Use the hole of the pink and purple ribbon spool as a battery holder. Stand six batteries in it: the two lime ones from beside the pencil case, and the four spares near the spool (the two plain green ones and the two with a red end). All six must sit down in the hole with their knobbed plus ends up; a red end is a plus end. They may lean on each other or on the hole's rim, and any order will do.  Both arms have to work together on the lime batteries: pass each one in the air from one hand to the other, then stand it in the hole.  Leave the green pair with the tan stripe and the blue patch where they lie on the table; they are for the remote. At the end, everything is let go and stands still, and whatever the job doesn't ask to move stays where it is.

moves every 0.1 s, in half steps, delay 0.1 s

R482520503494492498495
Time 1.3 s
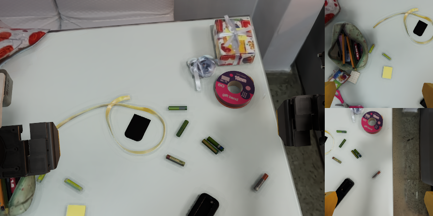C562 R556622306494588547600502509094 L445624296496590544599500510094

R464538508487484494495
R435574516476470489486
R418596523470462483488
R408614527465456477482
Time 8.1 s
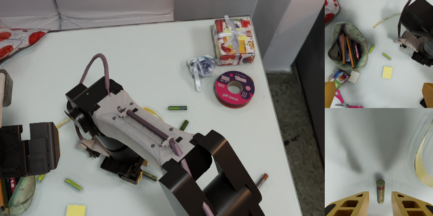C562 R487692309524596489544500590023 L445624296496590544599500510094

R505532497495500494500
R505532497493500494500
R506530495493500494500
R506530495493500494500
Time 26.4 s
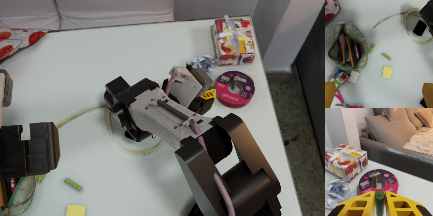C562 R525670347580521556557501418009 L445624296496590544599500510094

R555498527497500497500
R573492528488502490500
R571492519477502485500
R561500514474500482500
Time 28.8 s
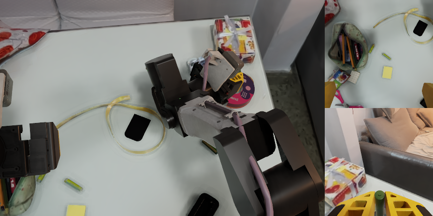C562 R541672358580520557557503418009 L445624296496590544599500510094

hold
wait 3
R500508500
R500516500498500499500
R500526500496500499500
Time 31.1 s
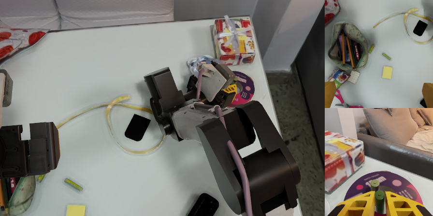C562 R540687359581521555557497418009 L445624296496590544599500510094

R492488512
R494488513
R495490509
R496490507
R497494503
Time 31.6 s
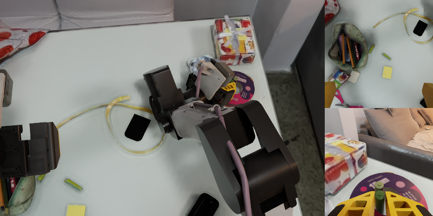C562 R540686361580521556557498418009 L445624296496590544599500510094

R499496502
hold
hold
R500498500500500500515
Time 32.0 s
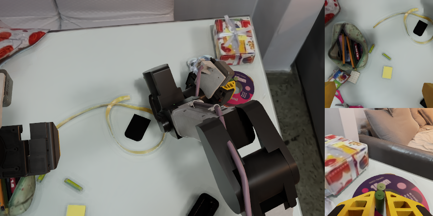C562 R540685361580521556557499418009 L445624296496590544599500510094

R500498500500500500515
R500498500500500500509
hold
hold
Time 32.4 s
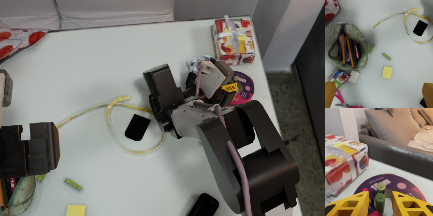C562 R540685361580521556557499418023 L445624296496590544599500510094

hold
R486488498
R471476498
R459460490494494500500
R449448482490490499500
R445458481464480493500
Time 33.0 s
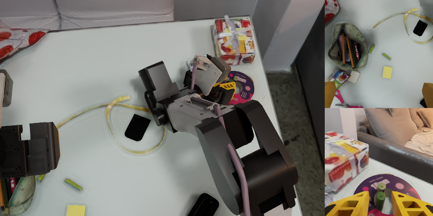C562 R538684360581523554558488419023 L445624296496590544599500510094

R447458490448472493500
R449462497435464493500
R447470496424456490500
R443476493416450487500
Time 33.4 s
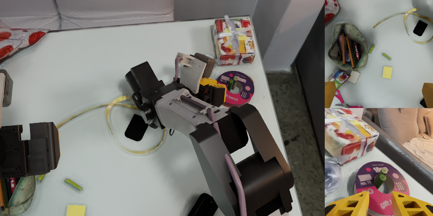C562 R532683357577534555564458436023 L445624296496590544599500510094

R442480493413444484500
R440482492414440487500
R440482490414438487500
R439480488416432489500
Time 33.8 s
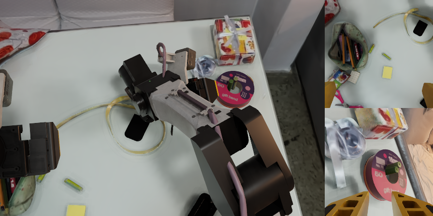C562 R526684355568552551568430481023 L445624296496590544599500510094

R437482487417430490500
R440488484417426492500
R439492486418424494500
R438502483418420496500
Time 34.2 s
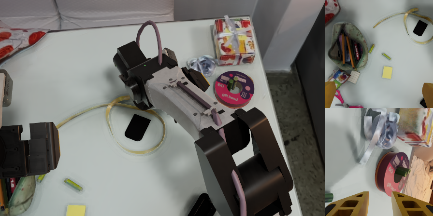C562 R519682353557569544560428534023 L445624296496590544599500510094

R439514480418416496500
R440530476415414497500
R441534474416412500500
R442538476424416504500
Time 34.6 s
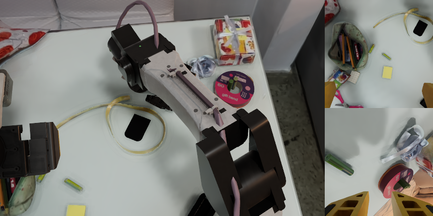C562 R512680351545583533535449579023 L445624296496590544599500510094

R446540477431422508500
R460552480448444507500
R472562483461466505500
R484550485474482505500
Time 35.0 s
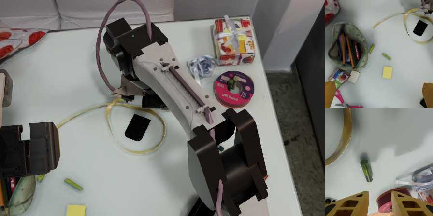C562 R505685350536591520505477597023 L445624296496590544599500510094

R489532488484492506500
R491512489490496505500
R492504491494498507500
R495506490492500506500
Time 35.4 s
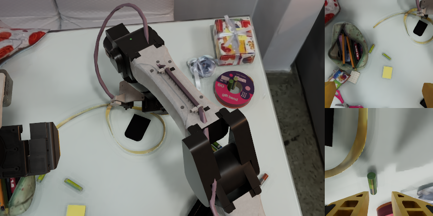C562 R505689349536592516500483598023 L445624296496590544599500510094

R495508488493500504500
R497508491494500505500
R497506495
R502506494
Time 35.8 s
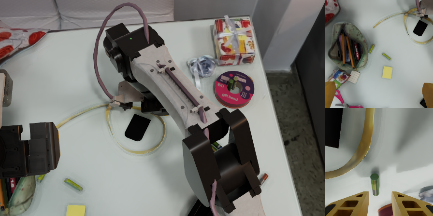C562 R504689348534593514500485599023 L445624296496590544599500510094

R504504495
R506504495
R502502499
hold
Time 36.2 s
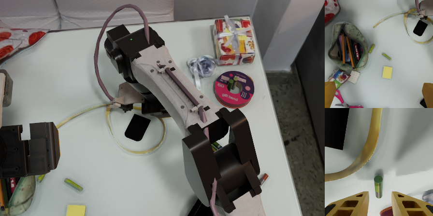C562 R504691347534593512500487599023 L445624296496590544599500510094

R499496502
R499496502
R499496502
R499494502
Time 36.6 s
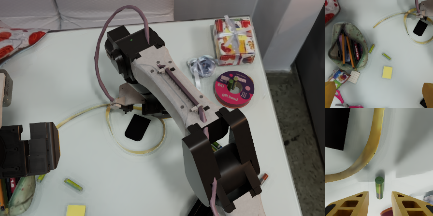C562 R504691347534593512500487599023 L445624296496590544599500510094

R499494502
R498502501501500498500
R496508499
R495514496498500499500
R495516496
R495522496
R495526496497500497500
R497532497495500496500
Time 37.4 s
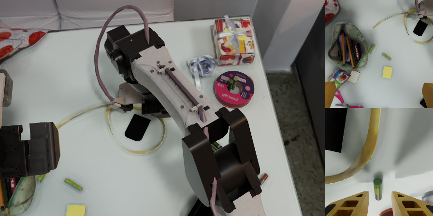C562 R504691348533593513500486599023 L445624296496590544599500510094

R497530495495500496500
R495528496
R495520496
R494516498
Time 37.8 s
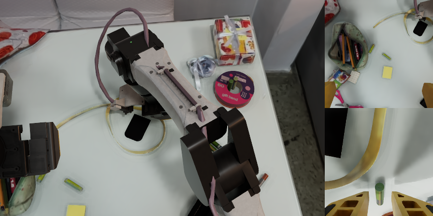C562 R504693347534593512500487599023 L445624296496590544599500510094

R494518498
R494516498
R494514498
R496506501
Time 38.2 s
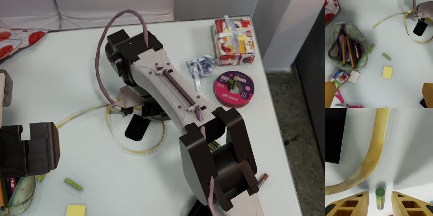C562 R504695347535593511500488599023 L445624296496590544599500510094

hold
hold
hold
hold
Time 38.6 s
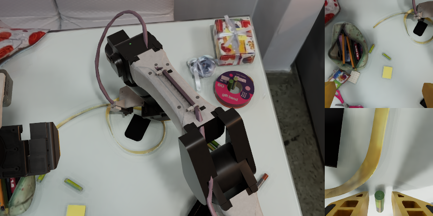C562 R504695348535593511500488599023 L445624296496590544599500510094

R500500500500500500483
R500500500500500500483
R500500500500500500494
hold
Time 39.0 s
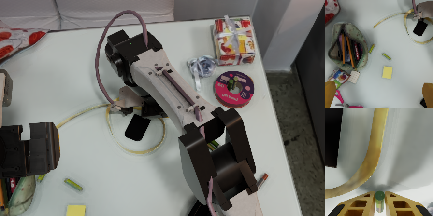C562 R504695348535593511500488599009 L445624296496590544599500510094

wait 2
R504476501501500502500
R510454501504502507500
R541434502495510532500
R571416501483516556500
R601400505480522580500
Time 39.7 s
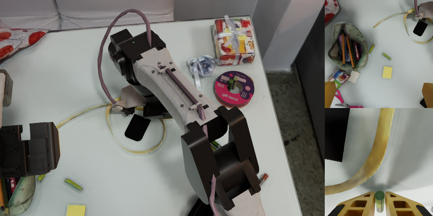C562 R506694347529595506504493600009 L445624296496590544599500510094

R605398505480522594500
R590412494486516602500
R572426488492512608500
R563432486509508609500
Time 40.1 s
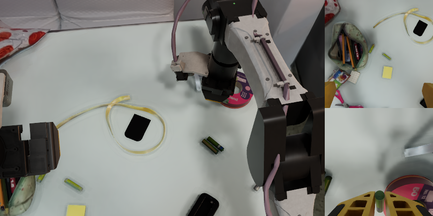C562 R530684350488599494525509596009 L445624296496590544599500510094

R560426495527512611500
R561420498543514605500
R563414500555516602500
R559418499560516593500
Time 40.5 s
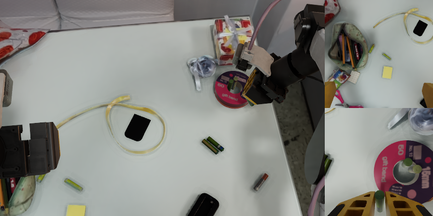C562 R547681350441580508533515593009 L445624296496590544599500510094

R555420498562518586500
R536424498554514569500
R522424496545508553500
R503428497533502535500
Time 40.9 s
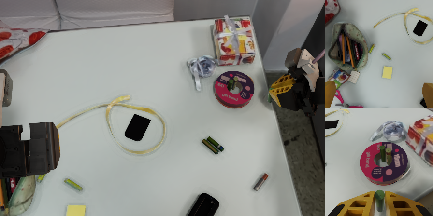C562 R560678351419549533542508590009 L445624296496590544599500510094

R492442498525500520500
R489458495517498512500
R490462493512498508500
R490462493511498505500
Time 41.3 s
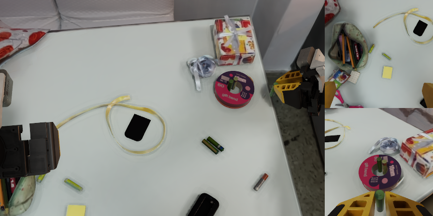C562 R560675351416538538542504591009 L445624296496590544599500510094

R492464493511498505500
R493468494510500503500
R497474497508500502500
R497486497
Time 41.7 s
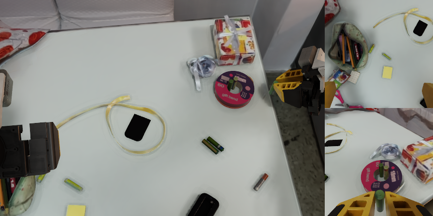C562 R559671351415535539542502591009 L445624296496590544599500510094

hold
hold
hold
hold
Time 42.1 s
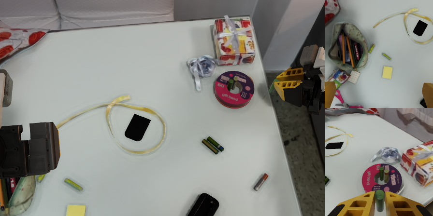C562 R559670350414534539542501591009 L445624296496590544599500510094

hold
R476502511502500499500
R451500523505498497500
R454496513
R446494513491500503500
R456498516493502502500
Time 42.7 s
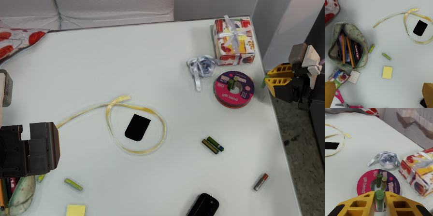C562 R554670353415533540540494591009 L445624296496590544599500510094

R456500516491504502500
R457502512489502503500
R465504510489504501500
R476504510492504500500
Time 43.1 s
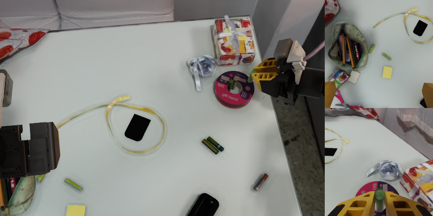C562 R547669356414531540540492591009 L445624296496590544599500510094

R486504506490504499500
R490510505490504497500
R491514508492504498500
R489520507493504496500
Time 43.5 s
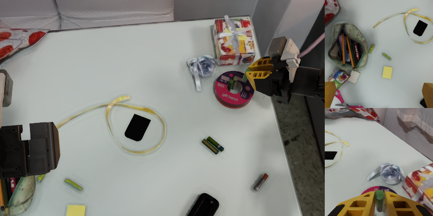C562 R544670357414531540540494591009 L445624296496590544599500510094

R489524507492502498500
R489526507492502498500
R494522507492502498500
R494524505490502497500
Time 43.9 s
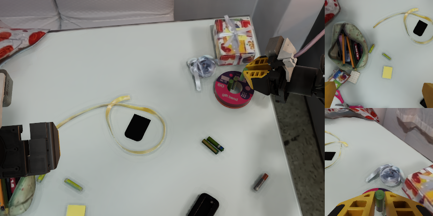C562 R543670358414531540541494591009 L445624296496590544599500510094

R497524503490502497500
R497524503490504497500
R497524503492504498500
R497524503492502498500
R498520501492502498500
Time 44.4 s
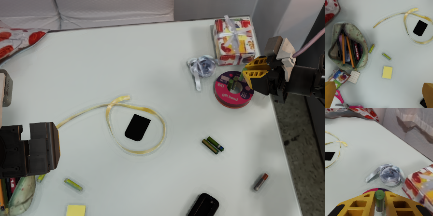C562 R543670358414532541541494591009 L445624296496590544599500510094

R499518502494502498500
R501514502
R501512502
R499510502
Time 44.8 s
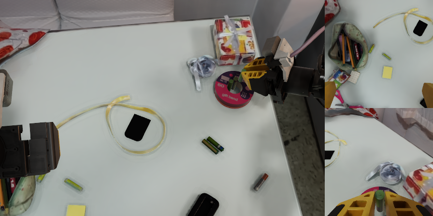C562 R543672358415533541542496591009 L445624296496590544599500510094

R499508502
hold
hold
hold
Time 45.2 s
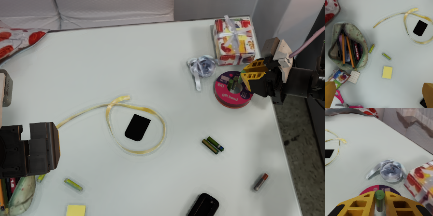C562 R543673358415534541542497591009 L445624296496590544599500510094

hold
R500508500498498501500
R499518498
R500524500496498501500
R500524500498498501500
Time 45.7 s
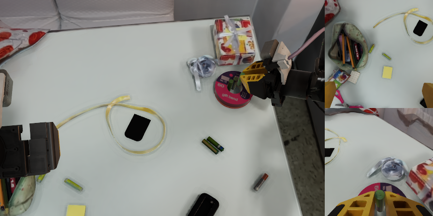C562 R543676358415534540542500591009 L445624296496590544599500510094

R501524502
R501526504500500500500
R508522509
R514518508
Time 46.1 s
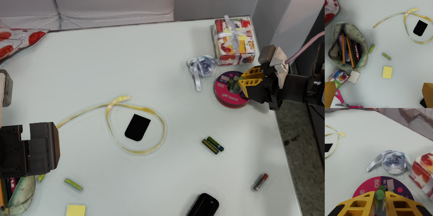C562 R543681358415535539542502591009 L445624296496590544599500510094

R518514510
R512504514506500500500
R506496516509498498500
R505494518509498498500
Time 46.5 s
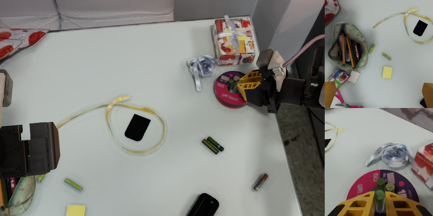C562 R543685358414535538542504591009 L445624296496590544599500510094

R507496519506500500500
R508498515506500500500
R507498512
R507494511
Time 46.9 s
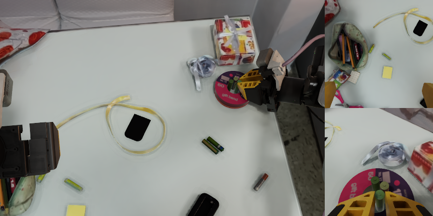C562 R543686360414535538542503591009 L445624296496590544599500510094

R506492508
R506492508
R506492508
R506492508
R505492506
R505494504
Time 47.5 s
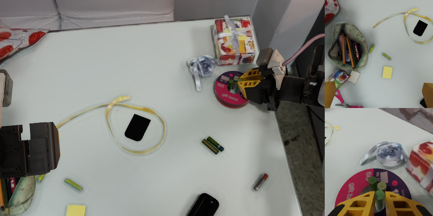C562 R543686361414535538542502591009 L445624296496590544599500510094

R503494503
R501494502
hold
hold
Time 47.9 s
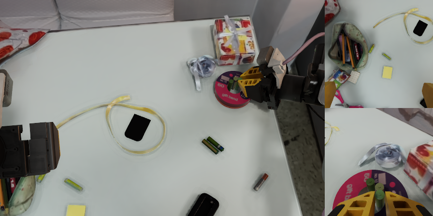C562 R544685361415535539542501591009 L445624296496590544599500510094

hold
R499498498500500500515
R499500498500500500515
R499500498500500500510
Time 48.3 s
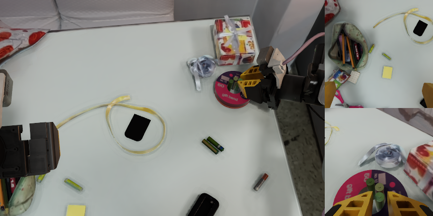C562 R544685361415535539541501591018 L445624296496590544599500510094

hold
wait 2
R517492499 L498522506491502502493
R534486498 L496544513484506506493
R543468488492504500500 L490588526465512510482
